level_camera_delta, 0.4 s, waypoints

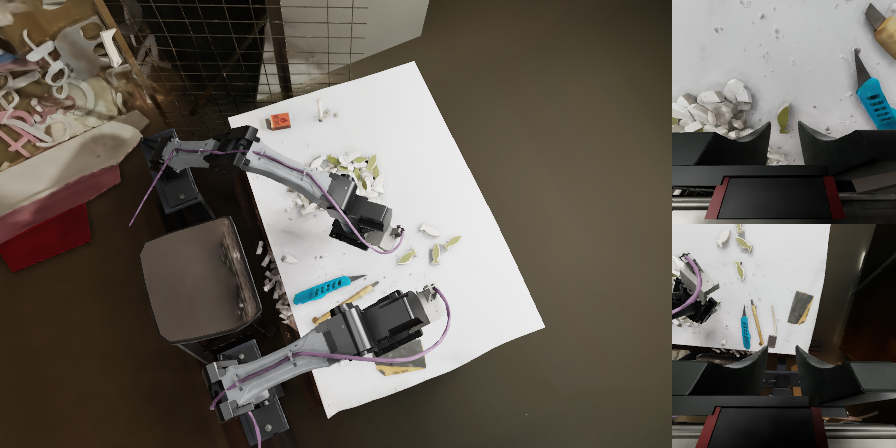R 100 1133 122, 43 88 21, 42 1 -91, 43. L 33 1372 389, 22 97 -10, -42 0 -91, 43. Camera 1405, 0 96 29, 100 0 0

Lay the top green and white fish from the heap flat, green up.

R500500500500500500501 L473431532499489494501
